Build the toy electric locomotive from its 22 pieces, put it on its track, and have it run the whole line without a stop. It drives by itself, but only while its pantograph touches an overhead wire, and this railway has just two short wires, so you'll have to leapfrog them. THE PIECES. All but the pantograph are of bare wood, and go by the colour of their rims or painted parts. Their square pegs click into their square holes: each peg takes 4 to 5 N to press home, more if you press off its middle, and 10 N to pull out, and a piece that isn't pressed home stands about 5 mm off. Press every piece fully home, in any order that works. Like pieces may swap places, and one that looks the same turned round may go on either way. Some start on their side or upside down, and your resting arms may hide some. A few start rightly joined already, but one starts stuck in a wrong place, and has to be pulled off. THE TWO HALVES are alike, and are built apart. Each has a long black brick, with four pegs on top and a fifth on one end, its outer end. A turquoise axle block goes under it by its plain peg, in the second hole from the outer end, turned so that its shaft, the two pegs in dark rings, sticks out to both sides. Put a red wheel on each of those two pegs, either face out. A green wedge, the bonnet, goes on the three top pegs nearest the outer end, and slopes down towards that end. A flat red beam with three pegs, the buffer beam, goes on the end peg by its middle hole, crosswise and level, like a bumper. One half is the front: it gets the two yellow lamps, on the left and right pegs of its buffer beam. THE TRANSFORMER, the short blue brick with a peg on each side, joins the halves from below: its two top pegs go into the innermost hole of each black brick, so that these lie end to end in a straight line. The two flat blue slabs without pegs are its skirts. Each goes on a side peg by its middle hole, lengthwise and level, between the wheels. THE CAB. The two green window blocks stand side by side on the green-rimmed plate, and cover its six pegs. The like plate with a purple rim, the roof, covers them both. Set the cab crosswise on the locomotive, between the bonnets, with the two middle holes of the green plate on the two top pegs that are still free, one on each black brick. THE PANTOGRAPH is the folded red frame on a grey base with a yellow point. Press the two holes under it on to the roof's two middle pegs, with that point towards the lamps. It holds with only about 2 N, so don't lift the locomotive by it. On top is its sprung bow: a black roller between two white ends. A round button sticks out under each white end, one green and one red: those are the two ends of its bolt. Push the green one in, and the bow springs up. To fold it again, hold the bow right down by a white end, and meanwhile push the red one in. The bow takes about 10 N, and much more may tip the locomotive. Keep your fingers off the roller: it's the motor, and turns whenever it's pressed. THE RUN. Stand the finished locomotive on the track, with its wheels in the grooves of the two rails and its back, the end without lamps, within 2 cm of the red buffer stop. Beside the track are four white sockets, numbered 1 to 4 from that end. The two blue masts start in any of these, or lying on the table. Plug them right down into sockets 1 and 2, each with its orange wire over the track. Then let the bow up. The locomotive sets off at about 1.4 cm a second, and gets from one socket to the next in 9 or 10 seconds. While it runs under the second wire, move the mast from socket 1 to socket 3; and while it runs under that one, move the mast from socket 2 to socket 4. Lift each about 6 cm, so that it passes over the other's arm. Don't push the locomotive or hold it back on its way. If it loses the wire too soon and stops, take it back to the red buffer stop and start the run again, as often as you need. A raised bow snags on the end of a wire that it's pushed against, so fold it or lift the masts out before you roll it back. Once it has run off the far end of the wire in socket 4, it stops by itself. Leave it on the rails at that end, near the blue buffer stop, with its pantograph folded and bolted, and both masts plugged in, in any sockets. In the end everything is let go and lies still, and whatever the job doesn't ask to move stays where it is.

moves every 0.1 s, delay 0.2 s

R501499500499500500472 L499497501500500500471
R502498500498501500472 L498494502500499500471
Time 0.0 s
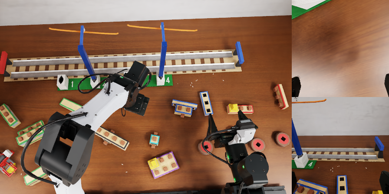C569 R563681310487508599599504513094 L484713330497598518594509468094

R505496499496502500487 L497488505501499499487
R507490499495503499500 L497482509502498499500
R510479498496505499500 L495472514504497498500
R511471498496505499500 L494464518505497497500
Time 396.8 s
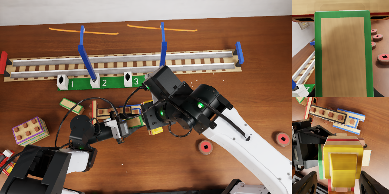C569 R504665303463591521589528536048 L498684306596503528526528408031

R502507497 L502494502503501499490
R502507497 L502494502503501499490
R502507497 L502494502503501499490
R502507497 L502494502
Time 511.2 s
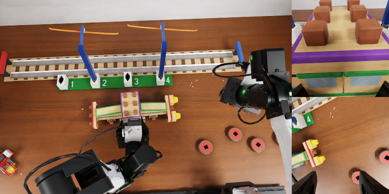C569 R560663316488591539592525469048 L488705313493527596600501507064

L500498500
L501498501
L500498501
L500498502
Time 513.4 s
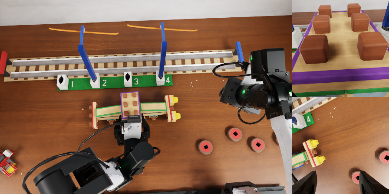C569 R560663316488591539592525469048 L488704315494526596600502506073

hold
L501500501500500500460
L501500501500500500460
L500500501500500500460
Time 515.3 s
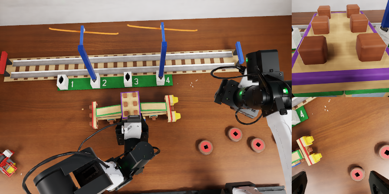C569 R560669315489594532591523465070 L488704316495526596600501505064

R495545483482511506500 L499493502503497498490
R495537485485510505500 L499493502503497498490
R496536483485511505500 L499492502503497498490
R496537480484511504500 L499493502503497498490
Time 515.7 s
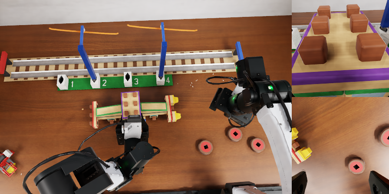C569 R559682310487598517586519454070 L488704316495526596600501504064

R496533481485510504500 L499492502503497498490
R496534479485511504500 L499491502503497498490
R496534476484512503500 L498489501504497499490
R497528478486510503500 L498489501504497499490
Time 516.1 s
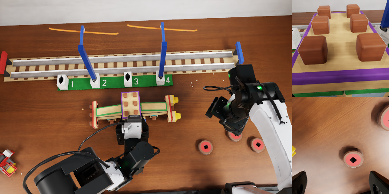C569 R559692304486599503582513444070 L488704316495526596600501504064

R497525479487510502500 L498485501505497500490
R497524479488510502500 L498481500507497501490
R496529478488509502500 L498474500506497501490
R495531480490508502500 L497470499504497501490
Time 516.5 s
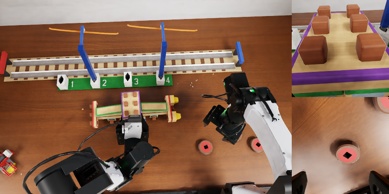C569 R558700297484598491577506436070 L489704316496526597600502504064

R496521486493506502500 L497471500505496499490
R496516489495504501500 L500466502504496495490
R495514493497503501500 L501463503502497493490
R496513493496502501500 L502462504504497490490
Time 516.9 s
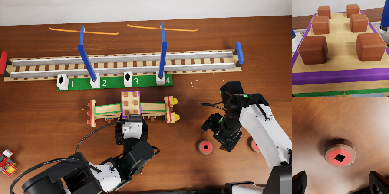C569 R557708293483597485573502431070 L488702315495528596600509503064

R497509493496502501500 L504461505507497488490
R497506494497502501500 L504463506507496489490
R497504494497501501500 L501464506507495490490
R497504494497501501500 L501462506508494489490
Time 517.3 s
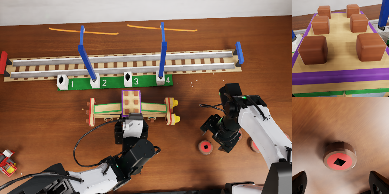C569 R557710293483597485571501430070 L488698314497532595599511500064

R497504495497501501500 L501463507508494489490
R497504495497501501500 L500464506508494490490
R497504495497501501500 L500464506508494491490
R497504495498501501500 L500463506508494491490
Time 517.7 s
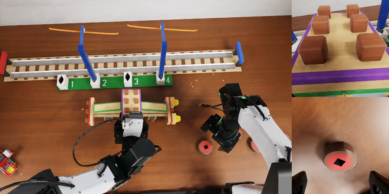C569 R557711293483597485571501430070 L488695314497533594599510500064

R497504495497501501500 L500465506509494490490
R497503495 L500467506509494490490
R497503496 L500470506509494491490
R497502497 L500471506509495491490
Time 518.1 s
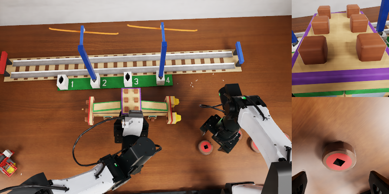C569 R557711292483597484571501429070 L488693314497533594600510500064

R498502496 L499471506508495491490
R498502496 L499472505508495492490
R498502497 L498473505508494492490
R498502497 L498473505508494492490
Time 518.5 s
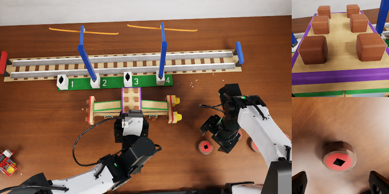C569 R557711292483597484571501429070 L488693314498533595600509500064

R498502497 L498473505508494492490
R498502497 L498473505508494492490
R498502497 L498473505508494492490
R498502497 L498473505508494492490
R498502497 L499475505507495493490
R499501498 L499482504505496495490
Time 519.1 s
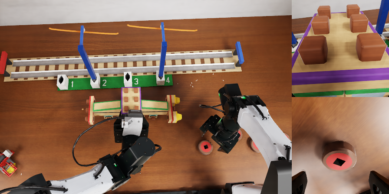C569 R557711292482597483571501429070 L488691314497532595600507500064

L498491502503497498490
L498497500
L499498500
hold
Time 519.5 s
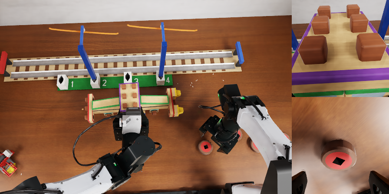C569 R556711291482597483571500429070 L488686316495527596600502504064

hold
hold
hold
hold
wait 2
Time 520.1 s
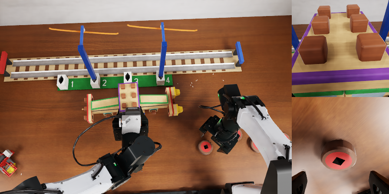C569 R556711291482597483571500429070 L488686316494526596600502505064

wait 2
R499503499
R499506499
R498511498
R497514498
R496514497
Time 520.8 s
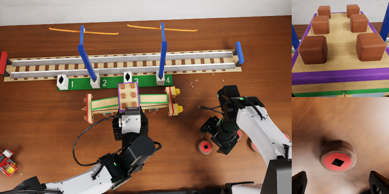C569 R556713291482597482570500429070 L488686316494526596600502506064

R497513497
R497510497
R498509498
R498506499
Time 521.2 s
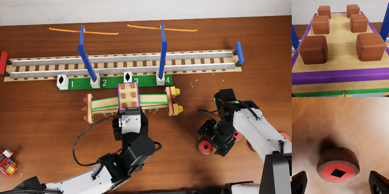C569 R555718290482597482571500429070 L488686316494526596600502506064

R498506499
R498506499
R498507499
R498505499
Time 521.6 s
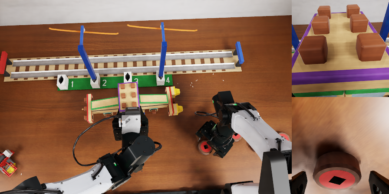C569 R555720289482597482571500429070 L488686316494526596600502506064

R498503499
hold
hold
hold
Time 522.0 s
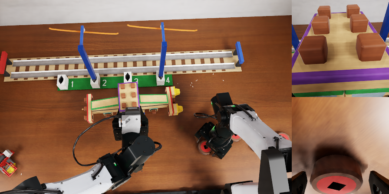C569 R554722289482597482570500429070 L488686316494526596600502506064

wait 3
R500500501501500500460
R500500501501500500460
R500499500500500500460
R500499500500500500460
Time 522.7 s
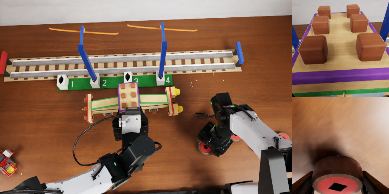C569 R554722289482597482570500429050 L488686316494526596600502506064

R500499500500500500460
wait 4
R500497501501500501490 L500501501499501500490
R500494501502500502490 L501501501499502501490
R500489501503500504490 L503501502498504502490
R499484501505500506490 L503502503497505503490
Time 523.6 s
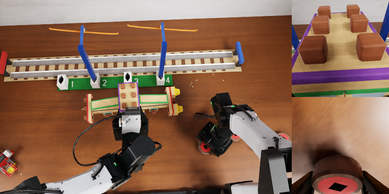C569 R554722289482597483570500429051 L488686316494526596600502505064

R500477502504499505490 L504502505496508505490
R501473502503499503490 L504502506496510507490
R500472508503497500490 L506501507495513509490
R498469519506496498490 L508500508495517511490
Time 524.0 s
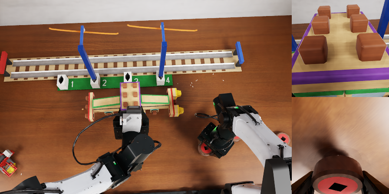C569 R553718287479596481570502429051 L489687317498529596600504501064

R496472523508494500490 L511498508495521512490
R496476523510492503490 L513495507496524512490
R494476523512488506490 L515492505497526512490
R492473524514485508490 L517490504498528512490
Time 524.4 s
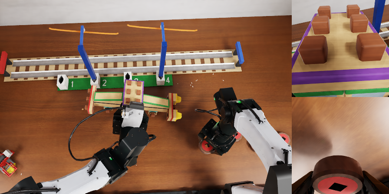C569 R553711289479596482572503430051 L489689319506535593598515488064

R489468527516482510490 L519487503501529511490
R487464529518480512490 L520485502503531510490
R487462528519479512490 L519483499504531510490
R487460527520479512490 L519480497506532509490
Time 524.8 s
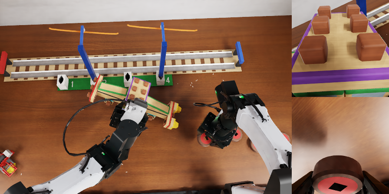C569 R550706295474596488579514441051 L490690321521542588591526466064

R487459524521478512490 L519477495508532508490
R487458524521478512490 L520475494510533508490
R488457522522478511490 L519473492511533507490
R489456522522479511490 L519472490513533507490
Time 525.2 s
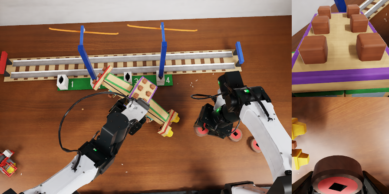C569 R546697301465594496587531461051 L492689322536544582577536447064

R490455519523480510490 L518470487515533505490
R490454519523480510490 L518468485516533505490
R491453516524480509490 L517467483517533504490
R491452515525480509490 L516467482518533504490
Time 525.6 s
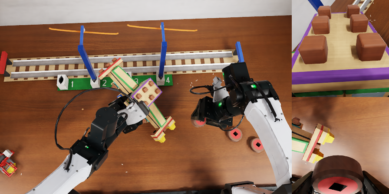C569 R543687307456590504589544485051 L492686322551543575559546434064

R492451513525480508490 L515465480520533503490
R492450512525480508490 L514464477521533503490
R492450511526480507490 L513463475522533502490
R492450509526480507490 L512463473523533502490
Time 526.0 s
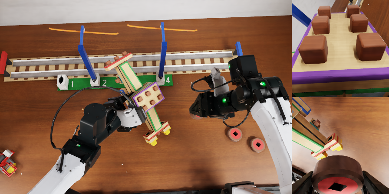C569 R540677310448585511586551510051 L492681320564538567540558429064

R493450506527481506490 L511464471524532501490
R494449505527481506490 L510464469525532501490
R494449503527481506490 L508465467525532500490
R494449502528481505490 L507466466525531500490
